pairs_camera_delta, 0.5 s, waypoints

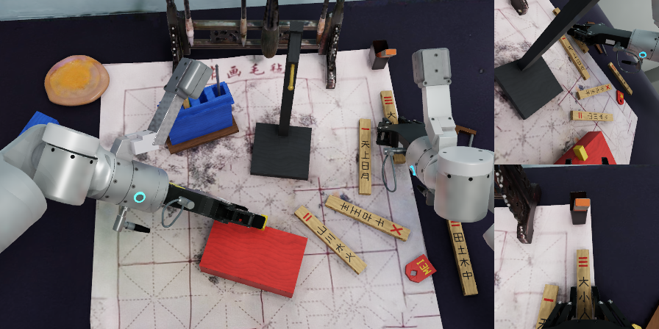R 236 -65 900, -6 -35 94, 100 -7 4, 17. L -1 71 776, 79 28 55, 52 19 -84, 39. Camera 808, 0 -41 -91

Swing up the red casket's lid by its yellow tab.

R: position x=+0 y=+1 z=+2 rotation rx=-0.1 ry=+0.8 rz=+0.1 grip=+12 | L: position x=-1 y=+0 z=+1 rotation rx=+0.1 ry=-0.1 rz=+0.2 grip=+1
